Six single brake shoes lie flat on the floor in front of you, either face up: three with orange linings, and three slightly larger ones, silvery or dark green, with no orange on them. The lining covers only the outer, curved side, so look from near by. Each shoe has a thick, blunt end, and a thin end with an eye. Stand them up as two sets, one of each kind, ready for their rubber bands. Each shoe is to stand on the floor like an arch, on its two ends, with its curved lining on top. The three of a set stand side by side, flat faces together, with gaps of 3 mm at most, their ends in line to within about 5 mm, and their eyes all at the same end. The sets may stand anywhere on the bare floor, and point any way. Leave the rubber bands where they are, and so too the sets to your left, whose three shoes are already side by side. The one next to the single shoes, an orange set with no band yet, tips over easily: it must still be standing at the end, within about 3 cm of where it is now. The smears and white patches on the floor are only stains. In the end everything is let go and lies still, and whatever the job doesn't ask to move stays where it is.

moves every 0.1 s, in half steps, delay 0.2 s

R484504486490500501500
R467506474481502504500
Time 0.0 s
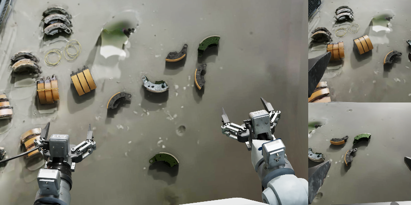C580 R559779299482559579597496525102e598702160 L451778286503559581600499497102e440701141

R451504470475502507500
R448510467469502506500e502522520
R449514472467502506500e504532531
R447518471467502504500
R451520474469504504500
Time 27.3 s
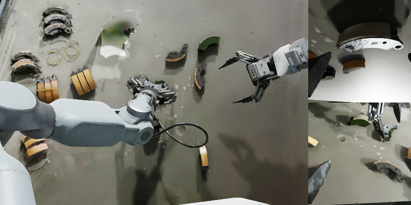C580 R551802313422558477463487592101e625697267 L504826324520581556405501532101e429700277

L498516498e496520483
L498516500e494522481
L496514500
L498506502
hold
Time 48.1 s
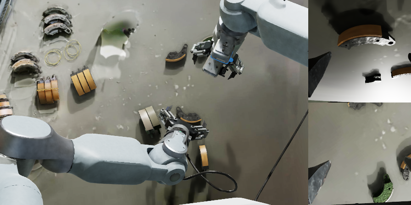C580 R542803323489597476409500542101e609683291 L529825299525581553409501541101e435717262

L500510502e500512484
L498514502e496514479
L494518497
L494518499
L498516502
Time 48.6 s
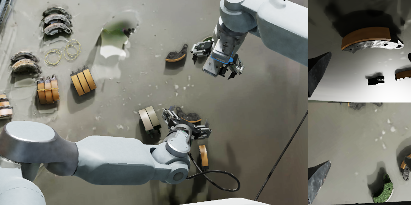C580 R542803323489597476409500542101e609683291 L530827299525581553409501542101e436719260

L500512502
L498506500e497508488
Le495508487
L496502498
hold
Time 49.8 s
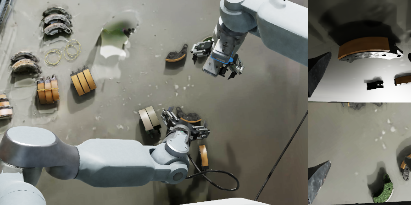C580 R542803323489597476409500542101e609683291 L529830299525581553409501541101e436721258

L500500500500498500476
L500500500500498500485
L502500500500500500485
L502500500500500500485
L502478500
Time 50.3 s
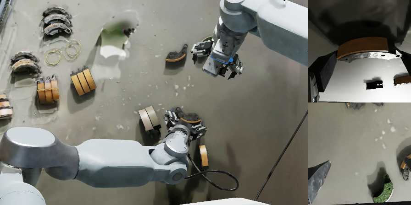C580 R542803323489597476409500542101e609683291 L529830299525581553409501541083e435720258

L502456500
L507440495497500490490
L510434487492498479490
L506446466487496472490e435488474
L512456451486496468490e434492462
L510474435484494468490
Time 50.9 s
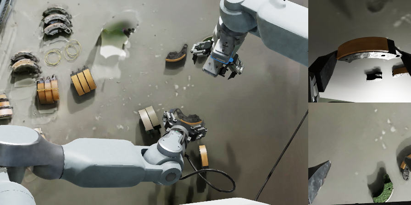C580 R542803323489597476409500542101e609683291 L529818296534580549409514539083e426717257

L510482431482496468490
L508494432480496467490
L506500436480496469490
L504512436479496471490
L505518438477496471490
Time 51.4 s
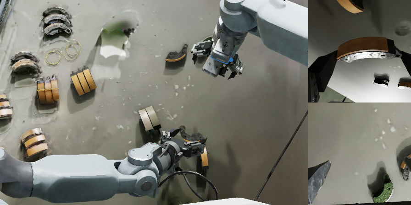C580 R542803323489597476409500542101e609683291 L531816279555575537417546531083e413716247

L500516466486498484490
L493508495468464484490
L501498506441432471490
L504496502434424466490
L502496504434422466490
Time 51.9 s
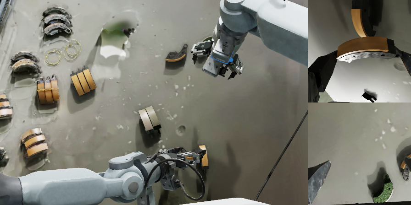C580 R542803323489597476409500542101e609683291 L531819270563571530431570481083e409718233

L501498506434422466490e509528410
L499498506434422466490e515526409
L499498506433422468490
L501498506433422468490
L507506491451456470490
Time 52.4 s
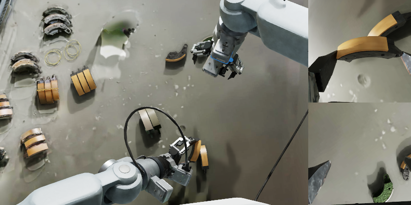C580 R542803323489597476409500542101e609683291 L531819269563571531485550414083e410723217

L505518474471488472490
L494522485488498486490
L491522489485498488490
L504514486477498477490
L499520492478500479490
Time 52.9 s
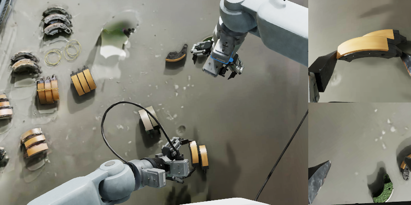C580 R542803323489597476409500542101e609683291 L533821264573565523511522403084e413725209

L496522498484500486490
L498518502491500493490
L500514500
L504512498
L506510499
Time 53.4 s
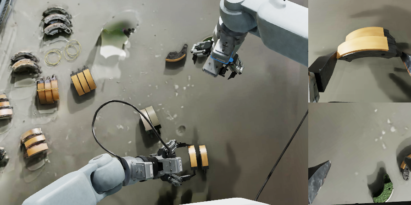C580 R542803323489597476409500542101e609683291 L532826262579559515512508401083e415727210

L504510498
L502510498
L504506498
L506500501
L506496501
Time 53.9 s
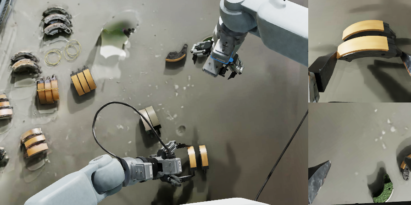C580 R542803323489597476409500542101e609683291 L532828261579559515513508401083e416727210

L506496501
L506496501
L504496500
L504496500
L504498500
L504498500
L504498500
L504498500
L504498502
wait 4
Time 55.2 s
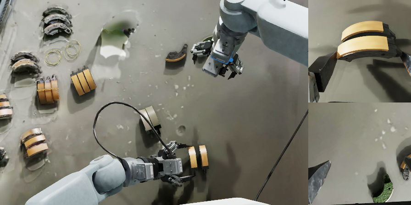C580 R542803323489597476409500542101e609683291 L533828261580558515513508401084e417728210

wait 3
L506504501
L510508501
L512510501500498500490
L506508503
L506506501
L508508499
L508506499
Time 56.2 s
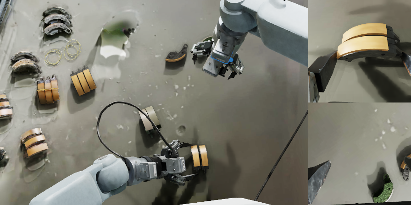C580 R542803323489597476409500542101e609683291 L536830262580558516513508401084e419729211

L504504500
hold
hold
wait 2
L498502500500500500519
L498502500500500500519
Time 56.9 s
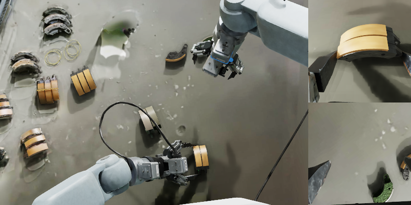C580 R542803323489597476409500542101e609683291 L537830262580558516513508401084e420729211

L498502500500500500515
hold
hold
hold
hold
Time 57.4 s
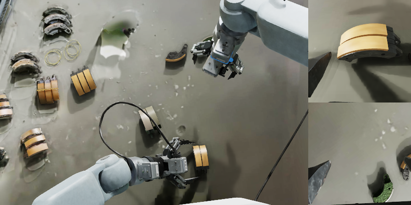C580 R542803324489597477410500543101e609683291 L536830262580558516513508401101e418728210

R502504518504510498500 L486484496
R504510537508520499500 L475470493
R506520549512528497500 L457472491
R508528551512532497500 L449478488
R507520529501564492500 L443480491
R503508506490598487500 L443478491
R498502496485606488500 L447472492
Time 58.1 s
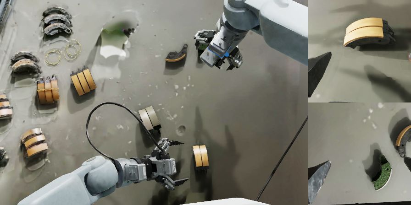C580 R543807335487598488437501578101e609687289 L524824261580558516513509401101e409723208

R500500496485604488500e510542469 L447470490
R500502498487604488500e506548465 L449464490
R500502496487608488500 L451462492
R497500494491560493500 L472476495
R531516526502548486500e471396569 L472476495
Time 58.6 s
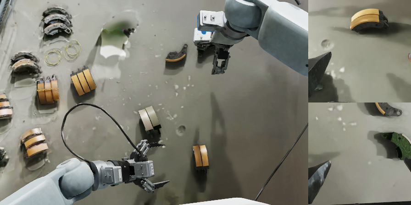C580 R540807333483598488513515598101e609690287 L511817259580558516514508401101e400715205

R554534553512550485500e481444538 L461466489
R552546555516544488500e493494507 L447464492e464458478
R527546542513534495500 L451462492e468458478
R505538527512534501500 L453464492
R504532519512534503500 L453470492
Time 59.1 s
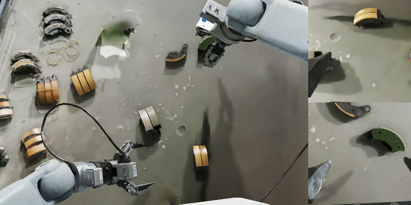C580 R545814343485599502550506587101e606681294 L501810258580558516513508401101e392707202

R503518504506520503500e502502498 L473482493
R500514500507520505500e504494500 L481486494
R503514512514526504500 L479484493
R504518502509526505500 L472488495
R498518496505522507500 L477490493
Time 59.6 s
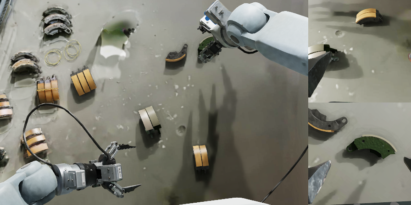C580 R546819349484597517570499571101e607686291 L493805257580558516514509401101e387699200

R498514502503512504500e496500503 L483492494
R498514500e486490516 L483494494
R505512505 L486494496
R505510507 L487496494
R503512504 L489496495
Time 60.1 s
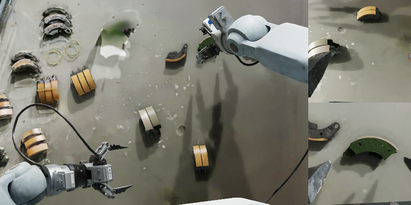C580 R545822349483596521577500564101e607687290 L488803257580558516514509401101e384695200

R502512502e484494514 L487498494
R504510498e486488514 L488498497
R506502503 L486500496
R504500502 L490502497
L495502495
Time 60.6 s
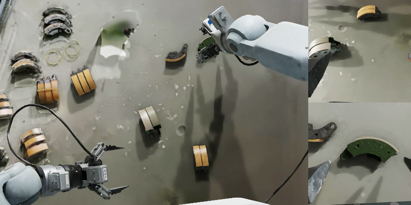C580 R546824350483596521577500564101e605687292 L485802256580558516513509401101e383694200

L498500496
L498500496
hold
hold
hold
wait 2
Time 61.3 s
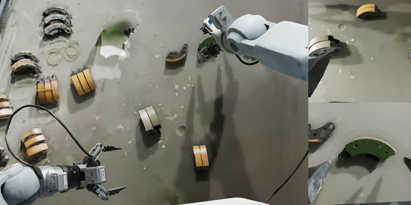C580 R546824350483596521577500564101e604687292 L485802256580558516513508401101e383693200

R496508503
R493516507500498500500
R498512504
R506514501
R504516500e485498510
R502518498e480498512
R504514500
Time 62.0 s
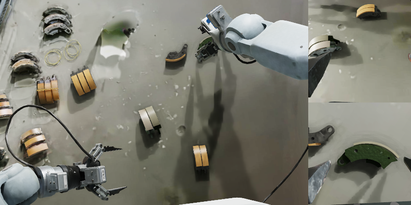C580 R545828350482596520577500564101e602688293 L485802256580558516513508401101e383693200

R506512503
R504512500
R502510498
R502504498
hold
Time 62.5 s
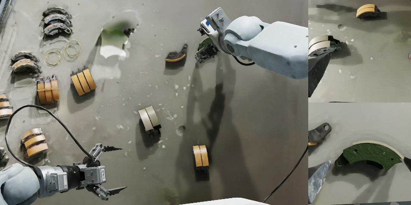C580 R545830351483596520577500564101e599689294 L485802256580558516513508401101e383693200

hold
R500502498500500498472
R500502498500500498472
R498500496500500500480
R498500496500500500485
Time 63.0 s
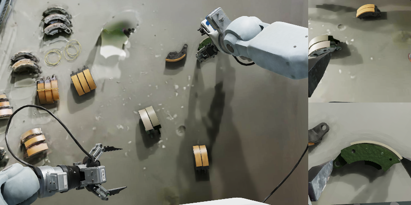C580 R545830351484596521577499564089e599689294 L485802256580558516513508401101e383693200

R498502496498500500485
R498502498498500500485
R498480496
R499460494
R494450479498492500490
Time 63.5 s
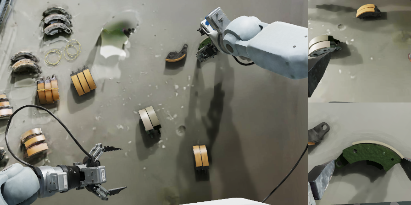C580 R545830350484597520577499564089e600687294 L485802256580558516513508401101e383693200

R490450465494484499490
R487464444488476499490
R487476438486472498490
R494488463501438494490e476454529
R499494492513404490490e459450537
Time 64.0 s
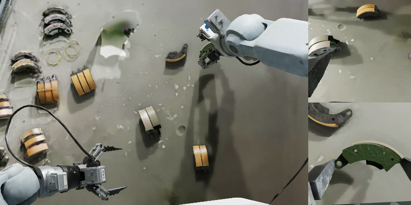C580 R544820340483598510566503575089e603679296 L485802256580558516513508401101e383693200

R506496501518394488490
R504498502517396490490
R510498503518396488490
R507498505520394488490
R505502478505430493490e481488510
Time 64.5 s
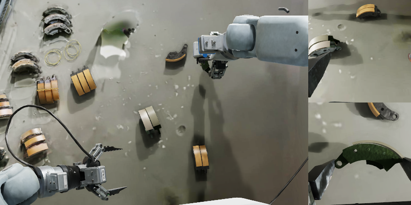C580 R543820337482598509476487596089e594670303 L485802256580558516513508401101e383693200

R502506452491466495490e498502500
R494504465492486499490
R491510471492484501490
R496516467488476501490
R500512480492484499490
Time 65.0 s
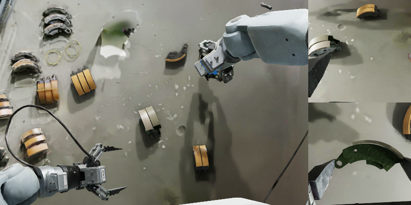C580 R542821330483599500440490579089e589668305 L485802256580558516513508401101e383693200

R503512492494484499490
R499514490490476501490
R501518490488474501490
R502518496488474501490
R504516500490478501490
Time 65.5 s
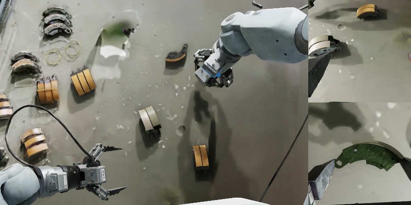C580 R542825324484597484423498564089e583672306 L485802256580558516513508401101e383693200

R503514504492484503490e491534493
R504514502496492502490e503528490
R500514504
R498512502
R500512502
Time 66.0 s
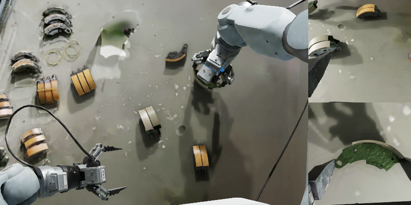C580 R542829324485596478417500556089e580678305 L485802256580558516513508401101e383693200

R498506502
R498502504
R498500504
R498500504
hold
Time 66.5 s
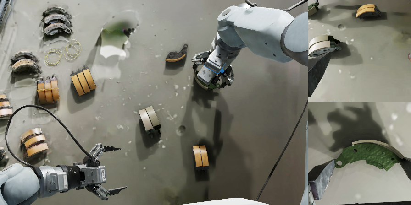C580 R543830324485596478417500556089e580680304 L485802256580558516513508401101e383693200

hold
R496498502
R496498502
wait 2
R498500500500500500514
R498500500500500500514
R500500500500500500511
hold
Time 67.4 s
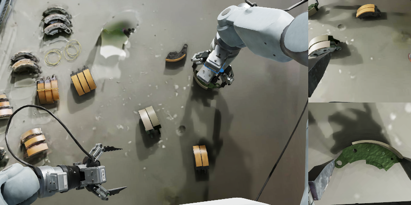C580 R542830324485596478417500556098e580679304 L485802256580558516513508401101e383693200

hold
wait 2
R500456500
R500414500
R498390504
R496392498
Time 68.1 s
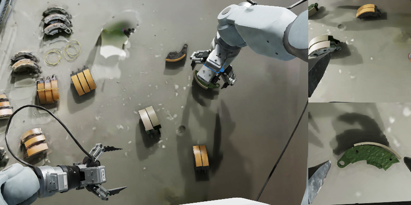C580 R542822324485596478417500556101e583673305 L485802256580558516513508401101e383693200

R499394494e555420495
R498394496e558428487
R492434499
R490478499
R499500494
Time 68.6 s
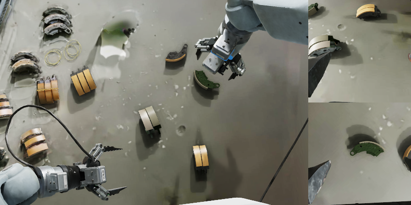C580 R542797325485596478417500556101e593655305 L485802256580558516513508401101e383693200

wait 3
R500502496e500502500
R493506491500496500500e498506500
R484510482500490500500e496514502
R469514474500486502500e494522501
R458518465498482504500e490530503
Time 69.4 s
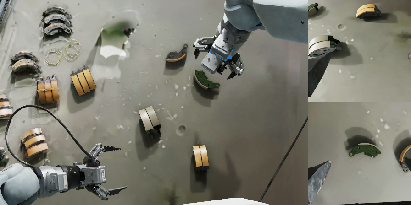C580 R541799323486596478415500553101e594655305 L485802256580558516513508401101e383693200

R451522458498478504500e488538501
R441526453499476506500e486544500
R430526447499474508500e484550498
R424526444501470508500e482558496
R414524443503470510500e483562492
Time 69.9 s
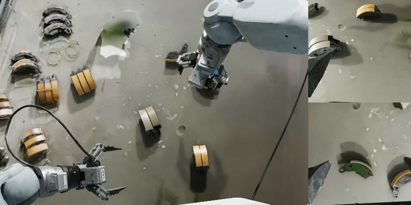C580 R528805312488596475405496532101e590666305 L485802256580558516513508401101e383693200

R406522440505470513500e481568490
R400520442507470513500e480572485
R392514443506470515500e478576481
R384508446510472517500e477578475
R381502453512476520500e480580469
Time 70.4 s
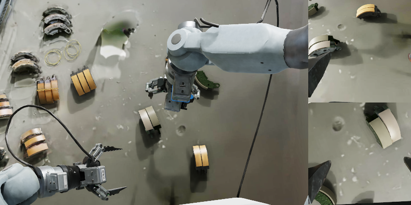C580 R507810301486597478401487506101e586681302 L485802256580558516513508401101e383693200

R378494457513480522500e478582463
R379488469515484522500e479582457
R378480477517488522500e476584451
R383470488519492522500e476582445
R391464501522498521500e477580439
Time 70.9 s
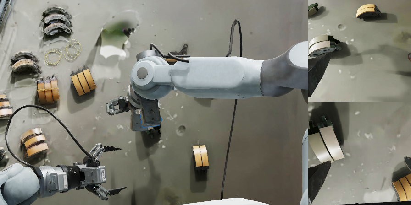C580 R478809294472596491406471484101e581701292 L485802256580558516513508401101e383693200

R403458517522504521500e478576433
R416454528522510519500e479572427
R438456543522516517500e479568421
R458456551520520515500e480564417
R485462561519526508500e480558415
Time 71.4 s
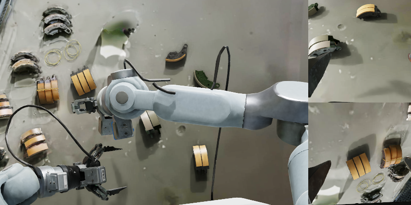C580 R456799302458589515410461479101e575720275 L485802256580558516513508401101e383693200

R506466567519530506500e479552411
R532476570518532504500e483546409
R560486570514534498500e483540409
R583496564513536493500e483534409
R598504556511538491500e483528409
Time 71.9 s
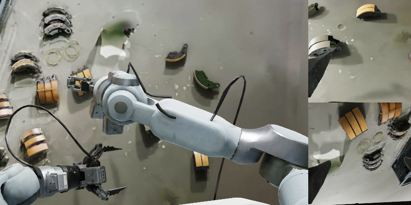C580 R461791322464583543408462495101e571733253 L485802256580558516513508401101e383693200

R618514544510540487500e485522412
R631518534508538485500e486516414
R639522519504536482500e488512418
R644526507502534482500e487508422
R642526495502532480500e489504426
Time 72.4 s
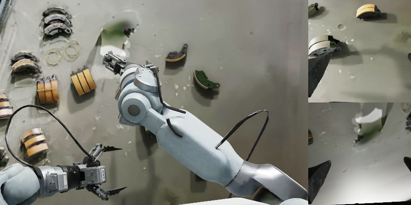C580 R493793334493580560406474523101e567738232 L485802256580558516513508401101e383693200

R641524483500530480500e490500432
R628522475498528480500e489498440
R618518472498524480500e488496448
R602516470498520484500e492496453
R590514471498518486500e493496461
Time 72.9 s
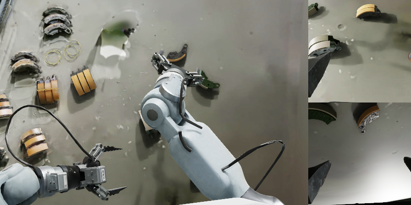C580 R527798332523577560412491546101e564738216 L485802256580558516513508401101e383693200

R572508474497514488500e494496469
R549506480499510492500e495496477
R528504487498506496500e497498488
R509502493e499500494
hold
